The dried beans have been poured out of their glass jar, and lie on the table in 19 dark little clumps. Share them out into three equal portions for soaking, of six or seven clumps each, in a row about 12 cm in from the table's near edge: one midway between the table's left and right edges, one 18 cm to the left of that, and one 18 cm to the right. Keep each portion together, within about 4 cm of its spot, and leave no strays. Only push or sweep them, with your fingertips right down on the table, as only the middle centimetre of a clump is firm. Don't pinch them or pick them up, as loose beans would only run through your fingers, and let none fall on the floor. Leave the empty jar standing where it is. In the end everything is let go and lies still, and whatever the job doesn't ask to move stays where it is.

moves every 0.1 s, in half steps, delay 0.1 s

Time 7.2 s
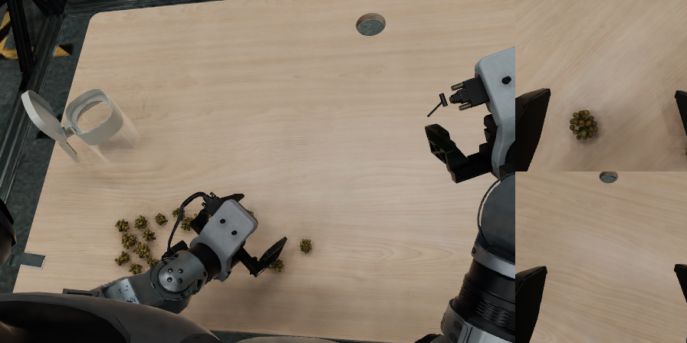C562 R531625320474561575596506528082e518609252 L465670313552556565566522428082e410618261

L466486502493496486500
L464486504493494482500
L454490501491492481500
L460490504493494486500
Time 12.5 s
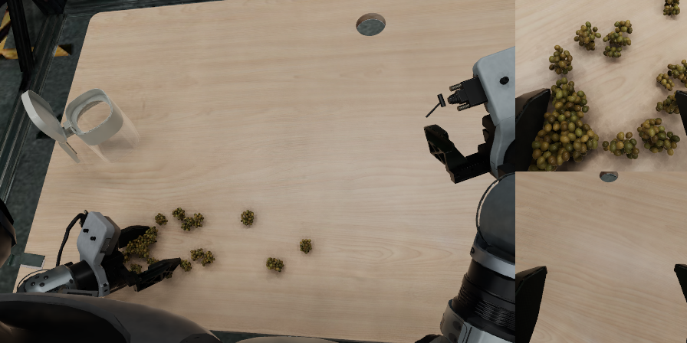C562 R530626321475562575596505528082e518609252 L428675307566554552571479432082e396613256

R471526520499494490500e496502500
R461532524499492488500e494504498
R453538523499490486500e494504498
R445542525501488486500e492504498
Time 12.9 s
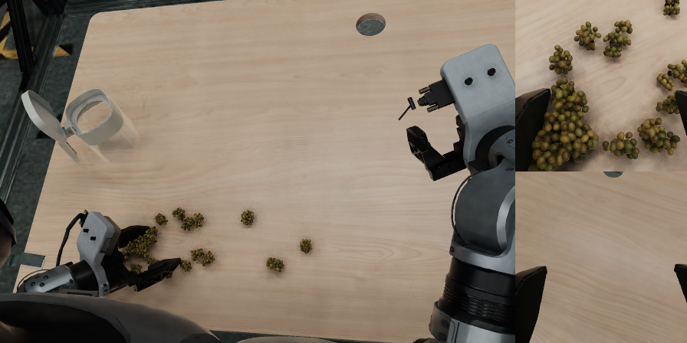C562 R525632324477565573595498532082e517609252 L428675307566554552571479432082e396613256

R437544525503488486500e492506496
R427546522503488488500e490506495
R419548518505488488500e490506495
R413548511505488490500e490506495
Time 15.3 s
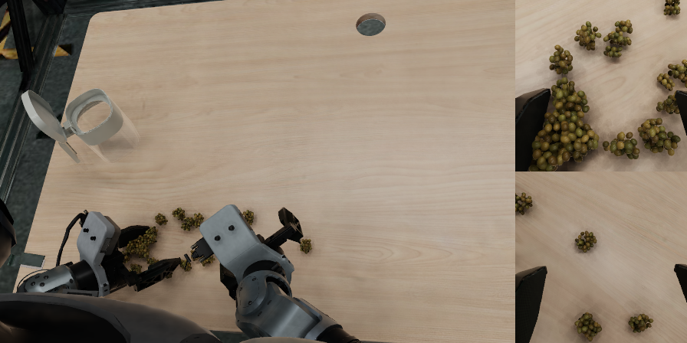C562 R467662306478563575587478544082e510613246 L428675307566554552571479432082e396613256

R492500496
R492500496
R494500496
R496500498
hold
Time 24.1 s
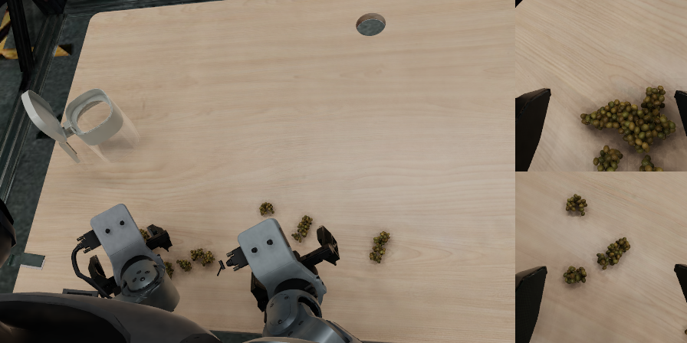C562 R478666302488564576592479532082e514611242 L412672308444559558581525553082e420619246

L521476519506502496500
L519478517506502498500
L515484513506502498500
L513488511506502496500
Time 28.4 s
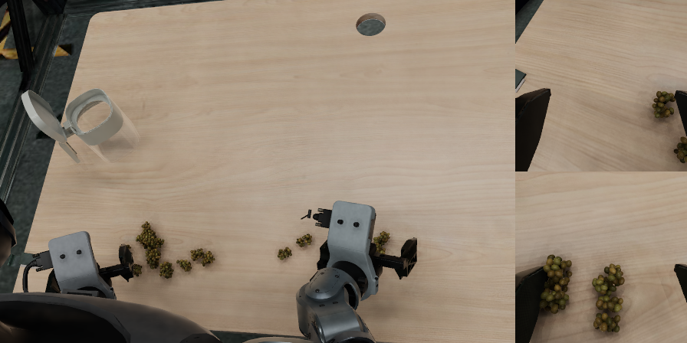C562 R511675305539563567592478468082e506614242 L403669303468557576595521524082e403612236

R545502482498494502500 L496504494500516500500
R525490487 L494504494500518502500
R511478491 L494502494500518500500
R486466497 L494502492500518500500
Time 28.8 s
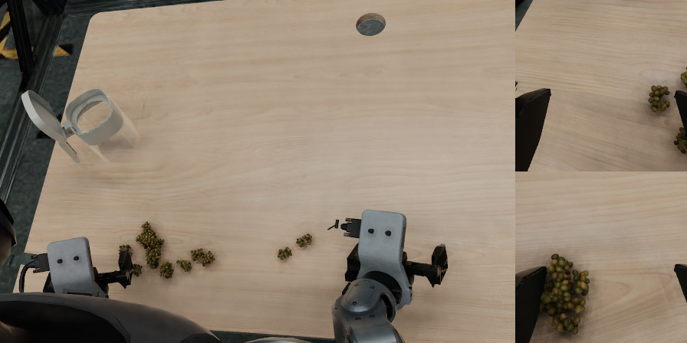C562 R516674302536564568593478471082e511612239 L404669303477556579597521513082e401611236

R474460501 L494502492500518500500
R456472502502488500500 L492504492500518502500
R446488501504472500500 L492504492500518502500
R442498503504462498500 L492504492500518502500
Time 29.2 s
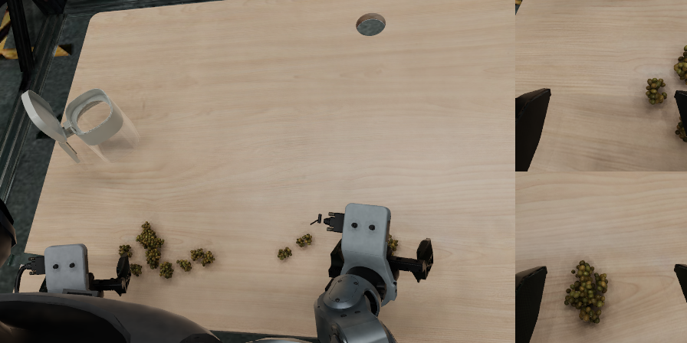C562 R509669303531564570595480477082e512611237 L404669302487556582598520502082e398609236

R438500505506460498500 L492502492500518502500
R436500504506460498500 L490504491500518502500
R438502505506460498500 L490504491500518502500
R440506503506458498500 L490504491500518502500
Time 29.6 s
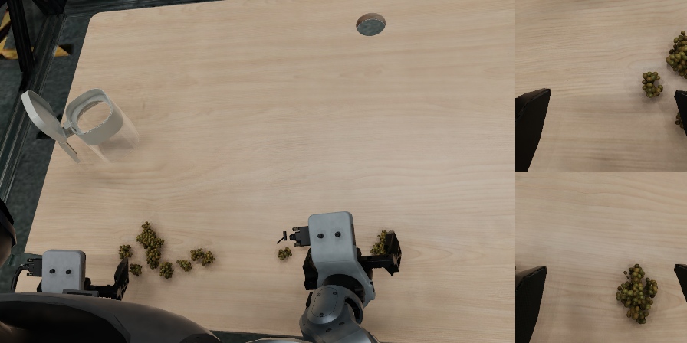C562 R497669304512561579598480500082e512611238 L404670301496555583597520491082e396608236

R440506503506458498500 L492502492500518502500
R440508501506460498500 L490502491500518502500
R440508499504460498500 L490502493500518502500
R440510499504460498500 L490502493500514502500
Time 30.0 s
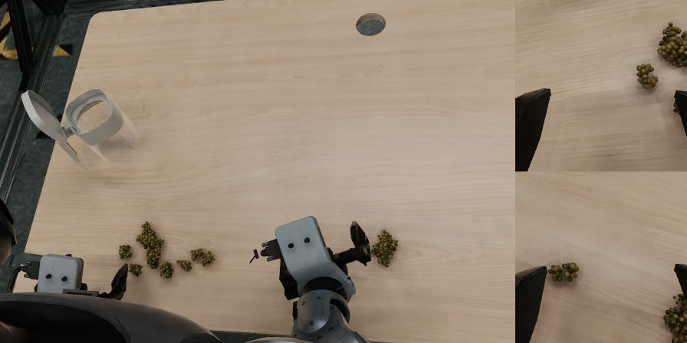C562 R485669305492557582595480524082e512612241 L405670301506555584596520480082e395607237

R438510499504458498500 L490502493500512502500
R450512499504466498500 L490512499498506502500
R462510498502474500500 L490522505
R480520499500486500500 L490530505
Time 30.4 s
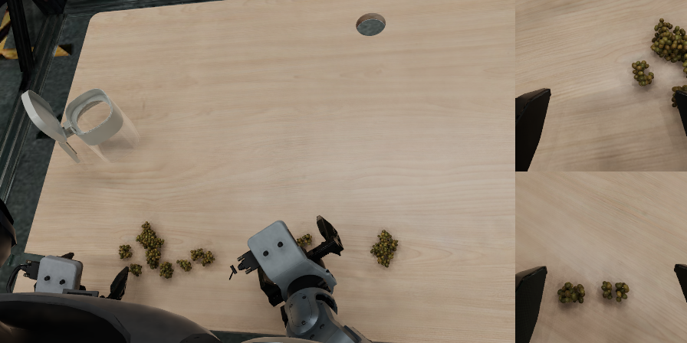C562 R476670306474555580588479543082e511613244 L405672302511554583595520475082e395608239

R492528504 L490532499
R498532506 L496520496498492504500
R504532504 L506512492498486502500
R516522507500508498500 L528502494498478502500
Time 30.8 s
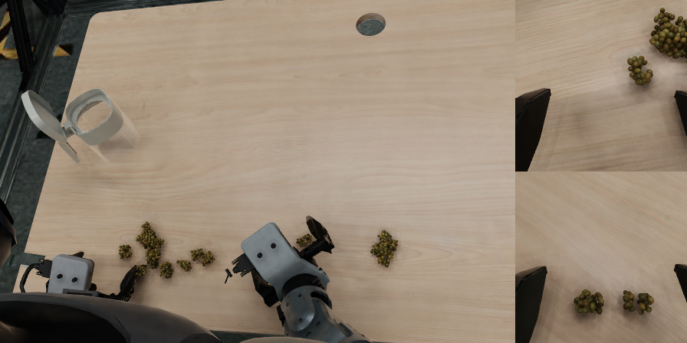C562 R473674307471554579587480546082e508614247 L407675302508554584595520477082e399612240

R526512509500514498500 L546502493498474502500
R543506512500526498500 L558500497498478504500
R553504511498534498500 L560502501498482504500
R558504505498540498500 L562502505498490504500
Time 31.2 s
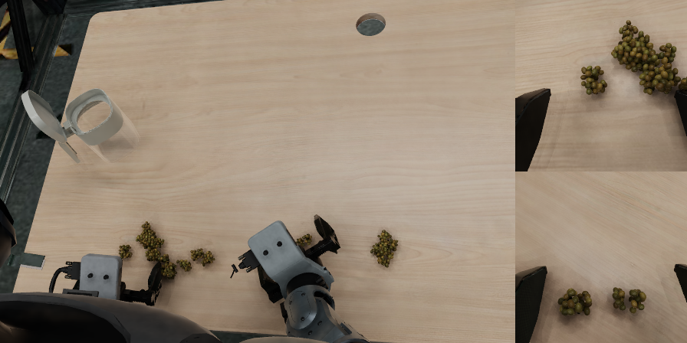C562 R478675309480554582591479536082e506614247 L418675302496554584598520491082e405614239

R556504501498540498500 L564502506498494504500
R554504497498540498500 L562504507
R554504495498540500500 L564504508
R557504491498540500500 L564506508496504504500
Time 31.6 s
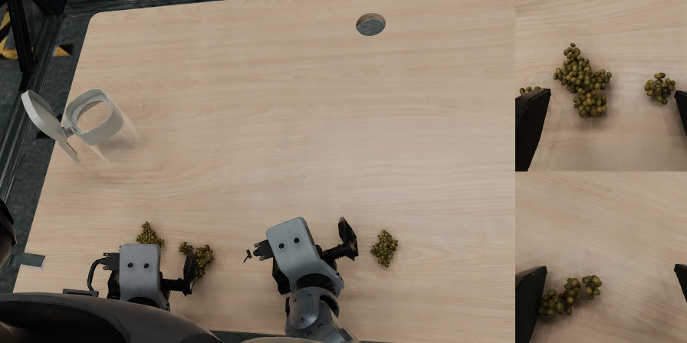C562 R486675309499554584597479514082e504615245 L430674305494553584598521494082e412617241

R561504489498540500500 L566508506496506504500
R567502486498536498500 L566508508496514504500
R573502484498534498500 L566508510496518502500
R577502484498522498500 L560508509496528502500
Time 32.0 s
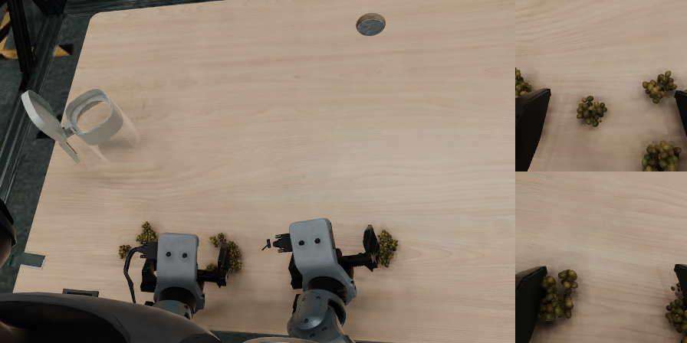C562 R496675307517554583597478494082e505615243 L443675308499554584597522488082e418619245

R579504486498514500500 L560508509496534502500
R579504488498502500500 L546506503498528502500
R577504488498496500500 L536508498498518502500
R567504490498496500500 L516494493498508502500
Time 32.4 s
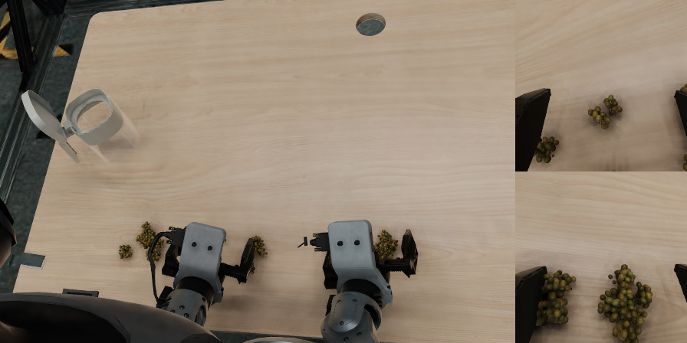C562 R509675306519554582597478492082e509613242 L451675310512554583594522473082e418620248

R553504491498498500500 L504480492
R531492492 L484464493
R519478489 L470458492
R494466492 L467456482490510501500
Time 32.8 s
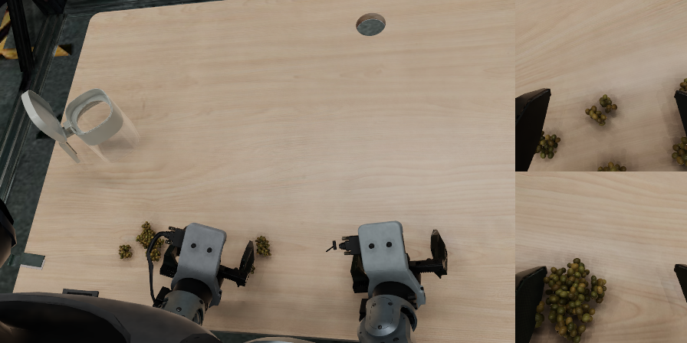C562 R514674305517554582597478494082e513611240 L449671308512554583593524471082e414618245

R476460495 L472458470482522503500
R457464484494490502500 L474460463476528507500
R451468475490478499500 L478462461476528507500
R463480480492482500500 L487474473482518503500
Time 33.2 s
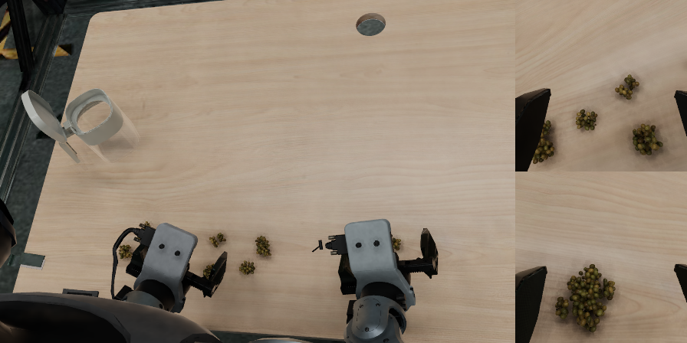C562 R508667302512556582598478500082e517608236 L444664302522564573585524454082e404614241

R465484482492484500500 L489482479486512501500
R469486480492484498500 L489488481488508501500
R471486478490484497500 L485488483490508503500
R477488483492486498500 L487488485492508504500
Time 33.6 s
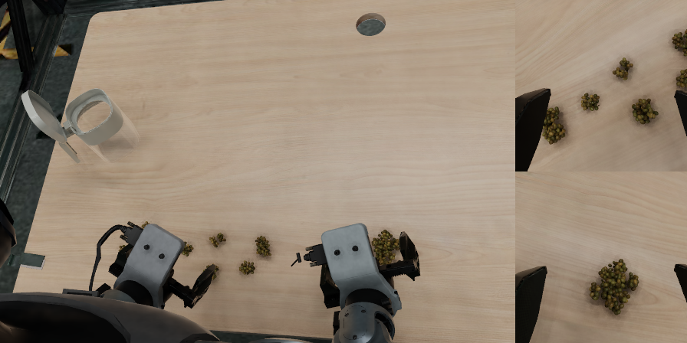C562 R501664299504560580597479512082e520605234 L442661299525569567581522446082e399612241

R483492485494490498500 L490494491494504502500
R487494487494492498500 L494498496
R489494489494492498500 L496500498
R491494489494492498500
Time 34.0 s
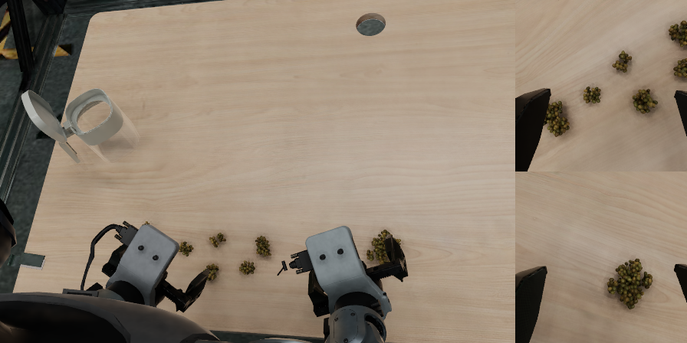C562 R498663298499562578596479519082e522604234 L441660298526571566580522444082e397611241

R491496489496494500500
R491496489496494500500
R496498492
R500500492
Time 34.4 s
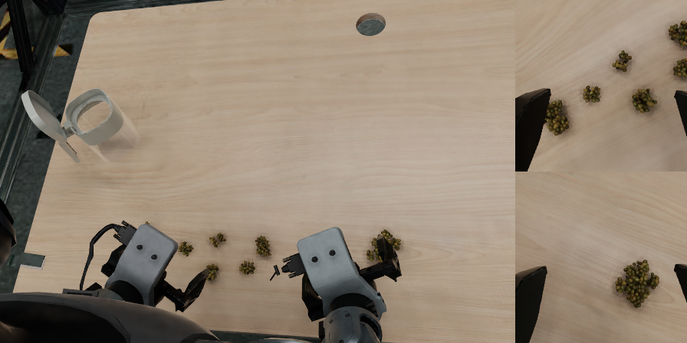C562 R496661297495563577595479523082e523603234 L441660298526571565580521444082e397611241

R502502494
R504502494
R506502496
R506502496
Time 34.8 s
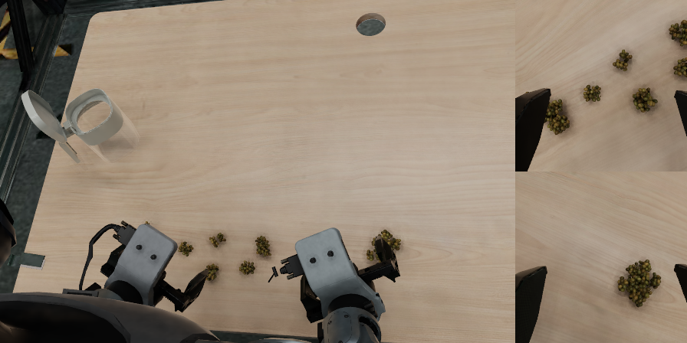C562 R496661296495564577595479523082e523603234 L441660298526571565580521444082e397611241

R504502498
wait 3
L490508495502488498500
L482514491506478498500
L474520491510468497500
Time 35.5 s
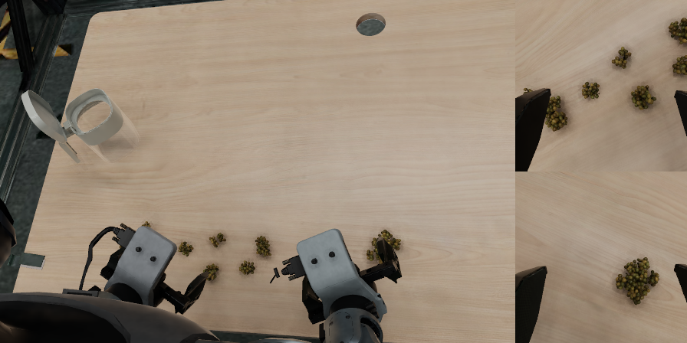C562 R496662296496564577595479523082e523603234 L440662296523571566584520449082e398610239

L474520495512468499500
L472522494512468499500
L472522492512468499500
L472526490512468499500
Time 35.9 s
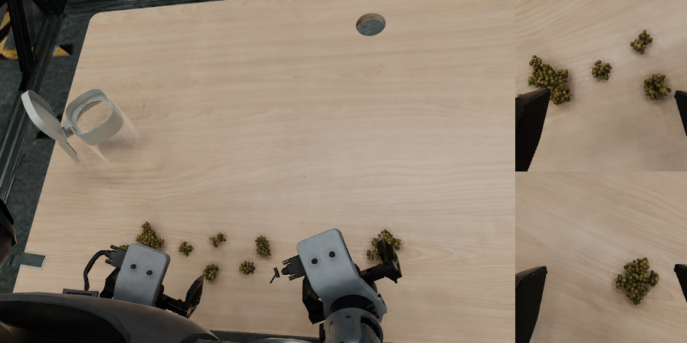C562 R496662296496564577595479523082e523603234 L435665295510567574593521468082e402610234

L472528490510468499500
L476524491508474500500
L482520491508480500500
L490522497504490500500
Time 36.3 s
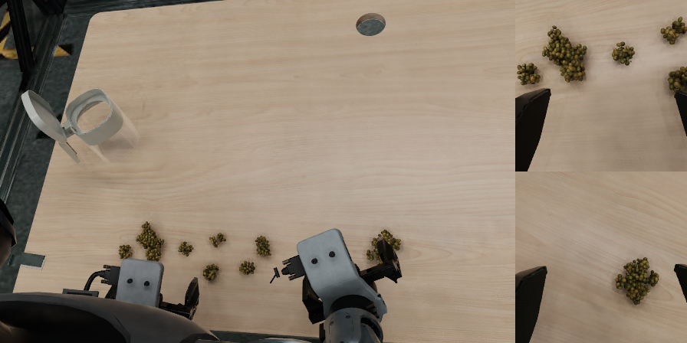C562 R496662296496564577595479523082e523603234 L431670294498563578597521486082e407612232

L498528504
L502528506
L504532502
L504520500500494500500
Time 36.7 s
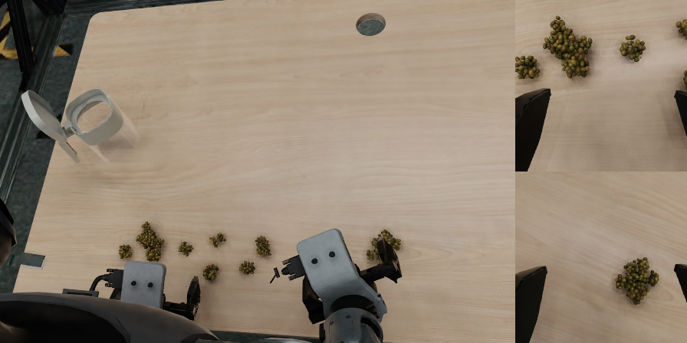C562 R496662296496564577595479523082e523603234 L431674295496562579597522488082e410613234

L506512498500488500500
L516504497500484500500
L524502499500486502500
L543502512500500502500
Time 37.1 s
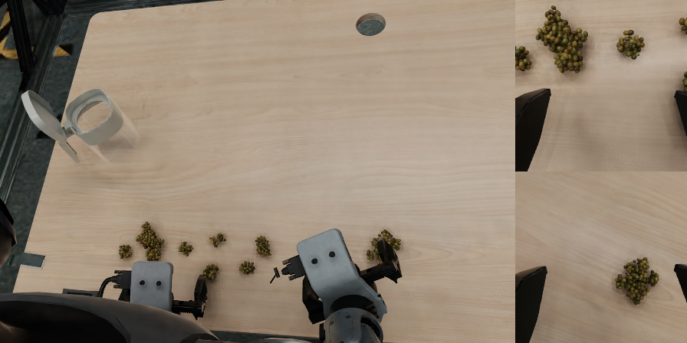C562 R496662296496564577595479523082e523603234 L433675296489562578598521497082e413615236

L557502525500516502500
L568502532498528502500
L572504532498534502500
L574504532498536502500
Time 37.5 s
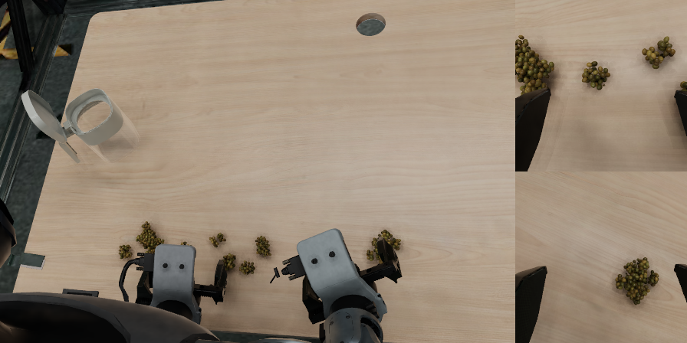C562 R496662296496564577595479523082e523603234 L442675303497561579597522487082e417618241

L574506530498536502500
L563504521498528500500
L551504511498518500500
L530490500498510500500
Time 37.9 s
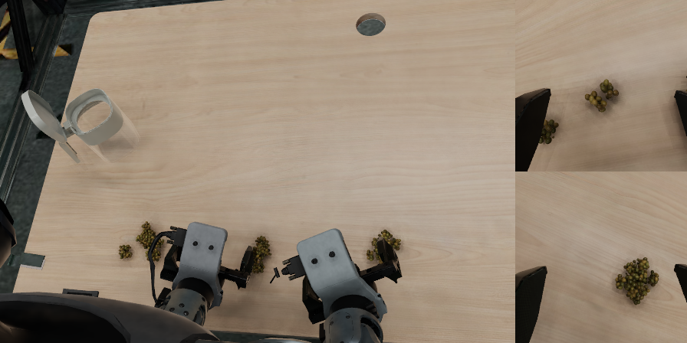C562 R496662296496564577595479523082e523603234 L451676308509562578593521472082e418619246

L516476495500506502500
L497460488
L483454483
L458464492504496498500
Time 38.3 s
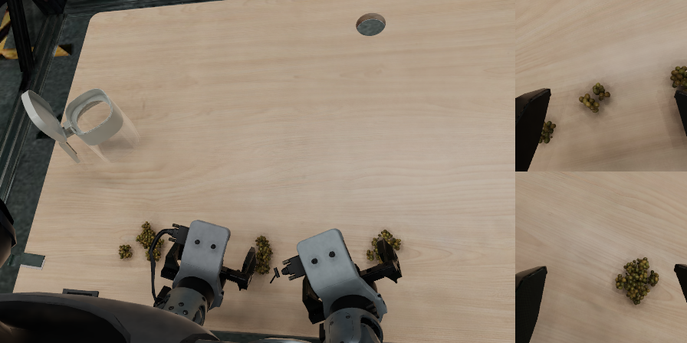C562 R496662296496564577595479523082e523603234 L449671305510563577593522470082e416618244

L444478503506488496500
L456490508506488496500
L449494509508486496500
L439496509508484496500
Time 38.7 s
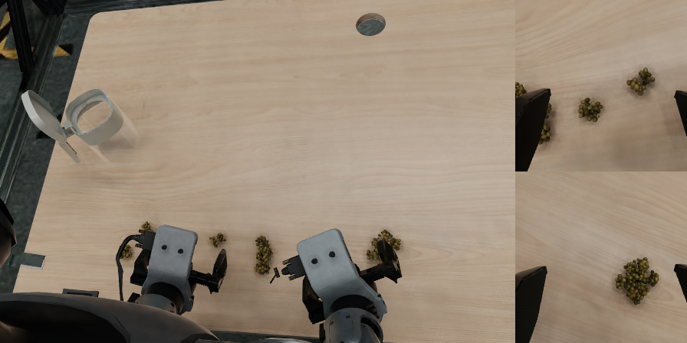C562 R496662296496564577595479523082e523603234 L441669305506561579594522476082e410616240

L450498507506486496500
L446502507506486496500
L436506506506484496500
L444506503504486498500
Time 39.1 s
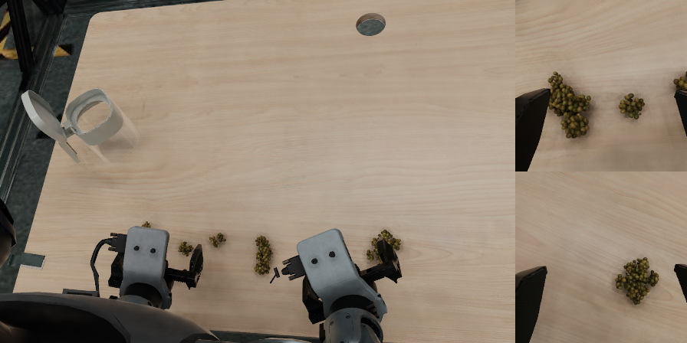C562 R496662296496564577595479523082e523603234 L429669306499558582597522486082e408615239

L456506504504488498500
L460506504504490498500
L472516506502494500500
L488526507
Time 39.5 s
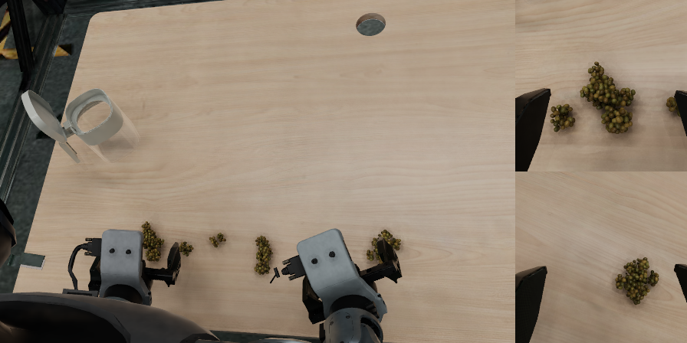C562 R496662296496564577595479523082e523603234 L422670307494556583597521492082e406615239

L498532508
L500530506
L512520509500504500500
L523510513500510500500
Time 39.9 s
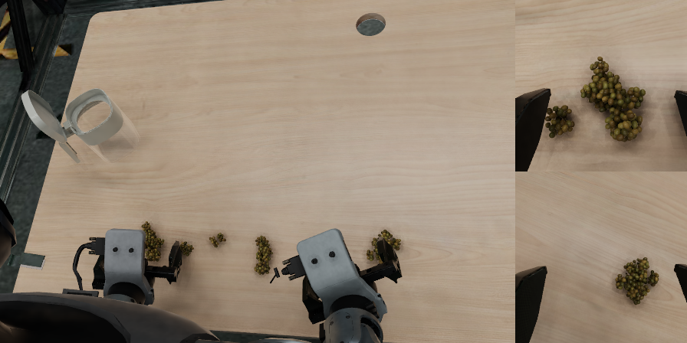C562 R496662296496564577595479523082e523603234 L422675309494556582597521492082e408616242

L545504517500518500500
L565504516498526502500
L576506510498528502500
L578504506498528502500
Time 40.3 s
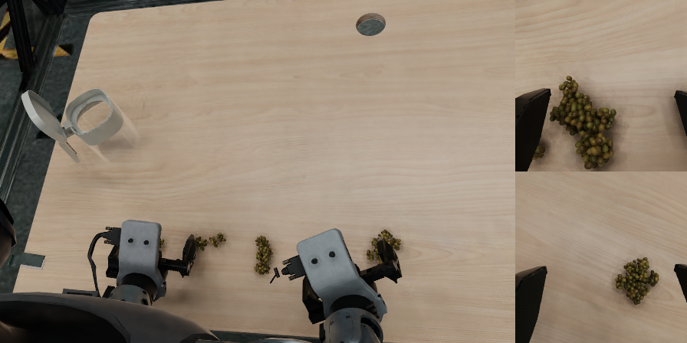C562 R496662296496564577595479523082e523603234 L430675312504556583596521482082e410618245

L576504504500526502500
L576504502500528502500
L578504500500528502500
L578504498498528502500
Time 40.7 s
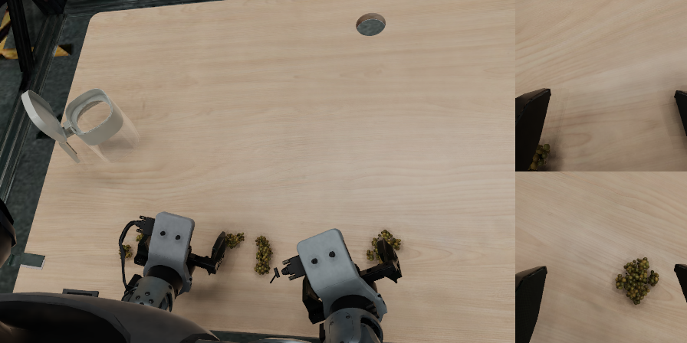C562 R496662296496564577595479523082e523603234 L443675314515556581592521468082e413619249

L566504494498522500500
L552502493500514502500
L529488492500508502500
L512476495
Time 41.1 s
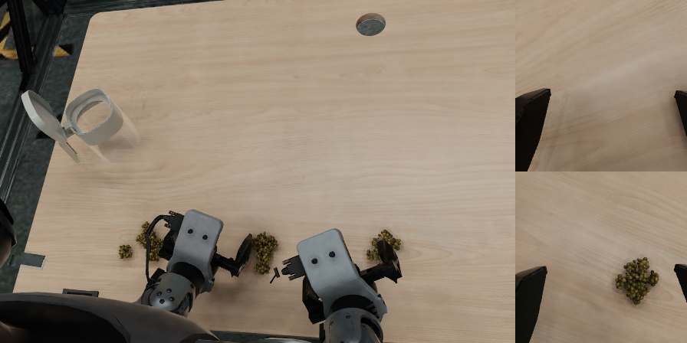C562 R496662296496564577595479523082e523603234 L452676313523557579589521459082e414619250

L490460497
L478454501
L479460483498510500500
L490468469494514500500
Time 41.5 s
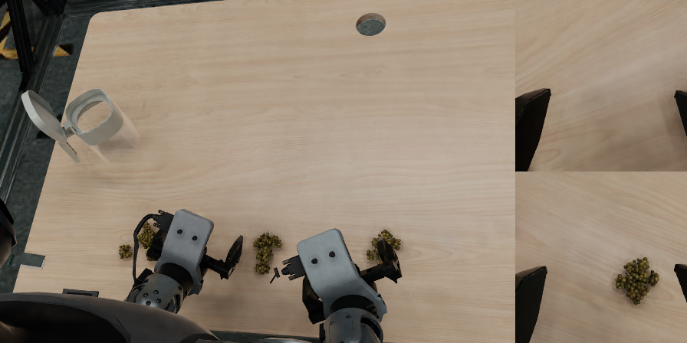C562 R496662296496564577595479523082e523603234 L447670311524558578587522457082e409618247

L496474466494516502500
L502480470494514502500
L503484474496512500500
L503488478496508500500
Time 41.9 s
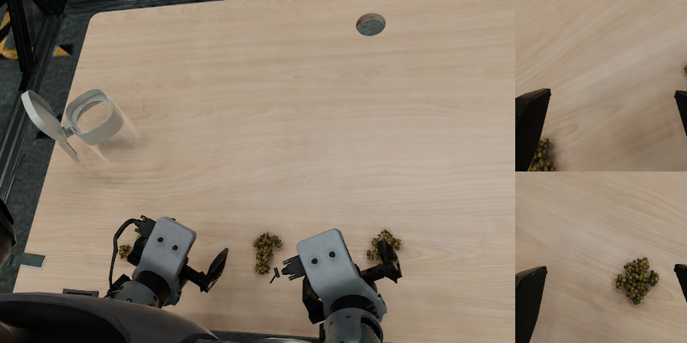C562 R496662296496564577595479523082e523603234 L445666306528561574583522449082e403615243

L503490480496508500500
L505492484498508500500
L503492484498506500500
L501494484496506500500
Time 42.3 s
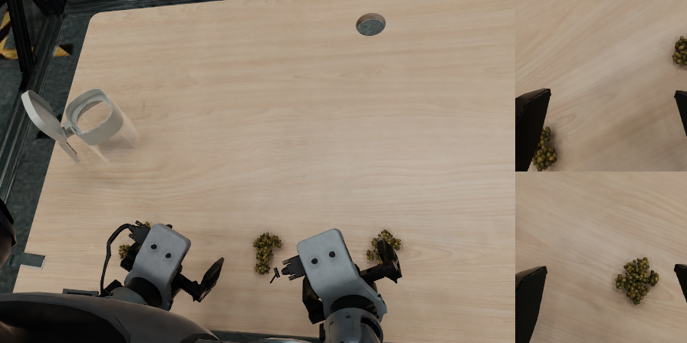C562 R496662296496564577595479523082e523603234 L444665303531563571581522446082e400613242

L501494484496506502500
L503496490
L504498494
L504500496
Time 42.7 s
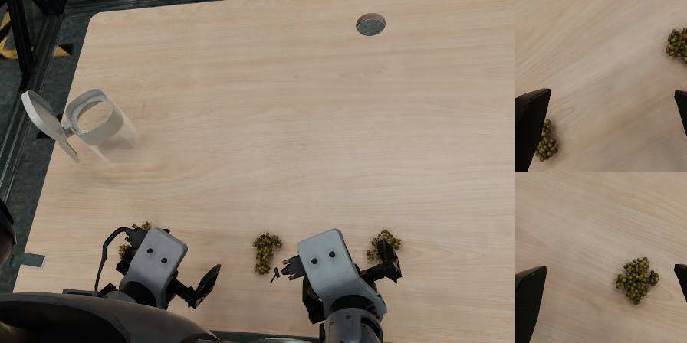C562 R496662296496564577595479523082e523603234 L444664301531564570580522444082e399612241

L504500498
L504500498
L504500498
L504500498
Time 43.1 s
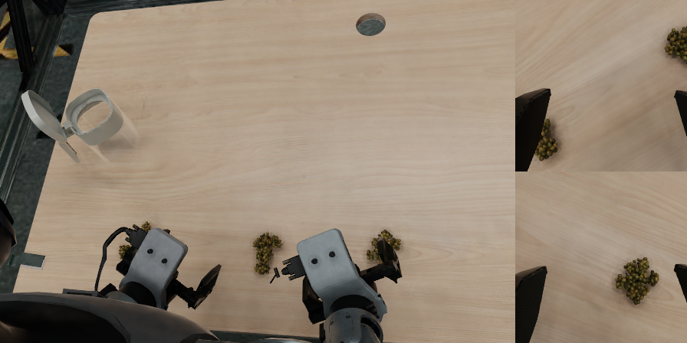C562 R496662296496564577595479523082e523603234 L444664301532565570580522444082e399612241

hold
hold
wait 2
R478504493496486504500 L472502504502490498500
R459508486491472510500 L441504509504480498500
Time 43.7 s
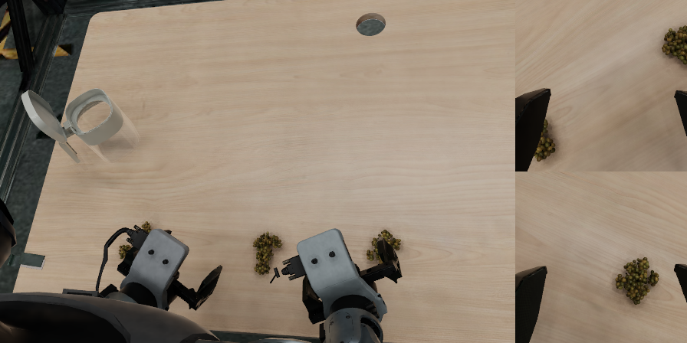C562 R496662296494564576595479525082e523602234 L444664300532564570580521444082e399612241

R443510479487464513500 L417508513504474498500
R437510479487462515500 L413506519506472500500
R435510478487462515500 L411506519506470500500
R437510477487460515500 L409508517506470500500
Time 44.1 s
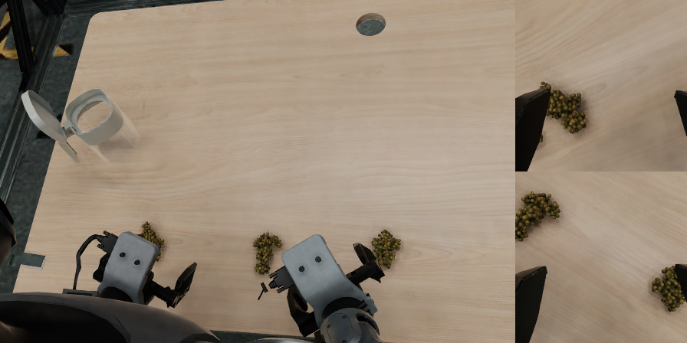C562 R486663293472568568588490546082e525602237 L431665302522563575588521457082e397609238

R441514475487460513500 L407510515504470500500
R443516475487460513500 L407510515504470500500
R441516475489462515500 L407510513504470500500
R439514475487462515500 L405512513504470500500
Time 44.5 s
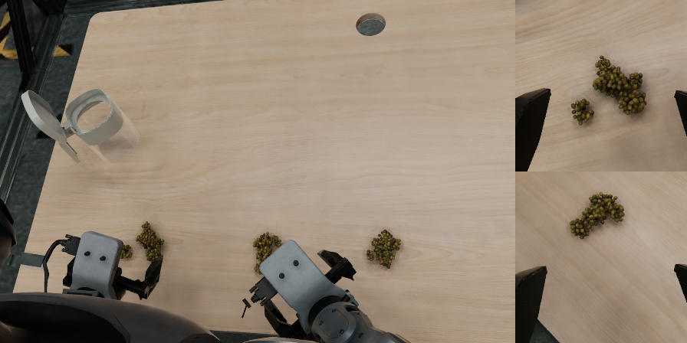C562 R476666289452570553575501566082e525603241 L416667304509560579594521473082e396608237

R441516475487460513500 L405514513504470500500
R441516475487460513500 L403514511504470500500
R443518473487460513500 L419510510504474500500
R443518473487462515500 L432508506504478500500
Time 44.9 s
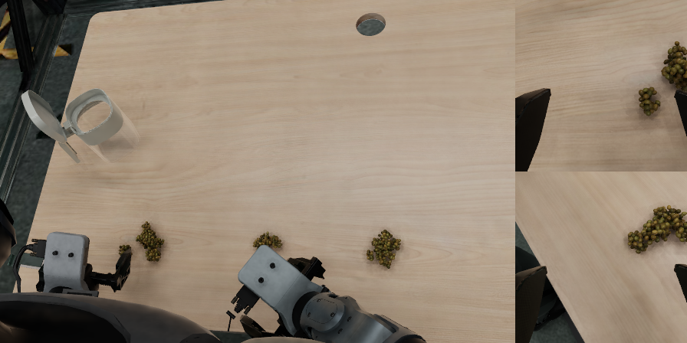C562 R465668285435568534557513581082e522606247 L402670306497559581597521489082e396609238

R455516478489468511500 L458516508502486500500
R467512482494474508500 L473524509502492502500
R478518493496486504500 L484528507
R484524499500494502500 L486530503
